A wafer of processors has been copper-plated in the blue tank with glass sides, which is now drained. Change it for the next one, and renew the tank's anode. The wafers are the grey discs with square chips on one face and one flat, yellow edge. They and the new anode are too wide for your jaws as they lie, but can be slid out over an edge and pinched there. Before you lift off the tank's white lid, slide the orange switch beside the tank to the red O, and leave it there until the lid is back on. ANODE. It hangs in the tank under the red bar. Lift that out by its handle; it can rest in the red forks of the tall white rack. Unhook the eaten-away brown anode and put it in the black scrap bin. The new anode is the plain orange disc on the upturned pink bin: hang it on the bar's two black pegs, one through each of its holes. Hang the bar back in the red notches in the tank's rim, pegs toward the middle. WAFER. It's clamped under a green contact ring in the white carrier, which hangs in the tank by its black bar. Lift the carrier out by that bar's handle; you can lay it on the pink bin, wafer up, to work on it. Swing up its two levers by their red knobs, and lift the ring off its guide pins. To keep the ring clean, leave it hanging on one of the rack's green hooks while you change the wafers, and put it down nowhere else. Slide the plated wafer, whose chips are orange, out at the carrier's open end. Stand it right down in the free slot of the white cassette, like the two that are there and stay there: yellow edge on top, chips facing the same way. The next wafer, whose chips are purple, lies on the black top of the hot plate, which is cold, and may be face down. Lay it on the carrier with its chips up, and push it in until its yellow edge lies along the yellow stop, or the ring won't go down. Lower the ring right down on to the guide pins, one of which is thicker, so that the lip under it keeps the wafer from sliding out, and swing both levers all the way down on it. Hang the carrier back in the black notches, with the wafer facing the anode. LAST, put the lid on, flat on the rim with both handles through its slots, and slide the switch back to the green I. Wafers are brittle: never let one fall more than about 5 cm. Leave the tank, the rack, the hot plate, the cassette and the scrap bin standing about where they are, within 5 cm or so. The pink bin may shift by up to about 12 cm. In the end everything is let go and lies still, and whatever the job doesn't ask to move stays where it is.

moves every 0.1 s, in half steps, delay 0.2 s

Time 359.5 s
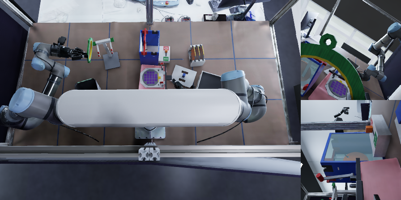C578 R536873375435500576500600500043 L385792389596526491506448415022

L593494412513540522490
L558496444509524514490
L531498469504514508490
L515500485502506504490
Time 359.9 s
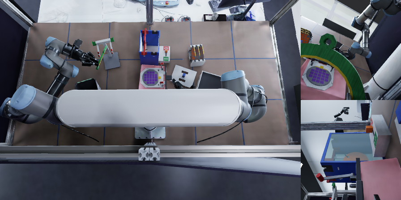C578 R536873375435500576500600500043 L402791374587539470491453412022

L508500494
L506502498
hold
hold
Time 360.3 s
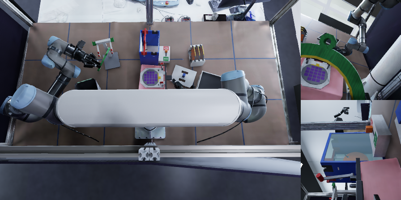C578 R536873375435500576500600500043 L405791371585542467489454412022

hold
hold
hold
L500504500500502500490
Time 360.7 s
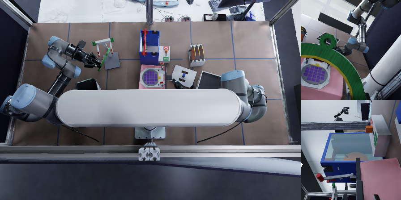C578 R536873375435500576500600500043 L405791371584542467489454412022

L504518496500504506490
L508540490499510514490
L513566481499514524490
L519592475499520532490
L523618469502526542490
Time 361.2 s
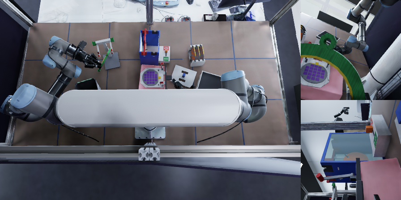C578 R536873375435500576500600500043 L406793371583544466488453412022

L525638467504530550490
L525654465508534556490
L525664469512538562490
L525670475518538563490
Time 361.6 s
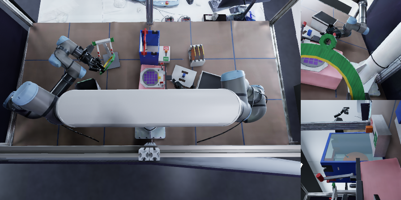C578 R536873375435500576500600500043 L408806367571556458487452413022

L527672483524540563490
L532668493530538563490
L538660505536538561490
L549650516542536556490
